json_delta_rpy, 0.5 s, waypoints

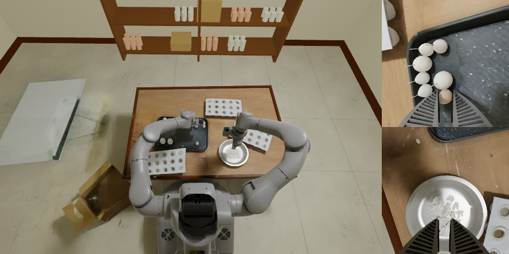R 439 -262 122, -1 -1 -100, 97 -26 0, 19. L 669 14 29, 37 -8 -93, -91 19 -37, 22. Camera -145 17 1382, 51 1 -86, -1 -100 -1

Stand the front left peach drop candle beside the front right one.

{"right": {"position": {"x": 0.0, "y": 0.1, "z": 0.0}, "grip": 0.17}, "left": {"position": {"x": -6.1, "y": 1.3, "z": 35.2}, "grip": 0.13}}
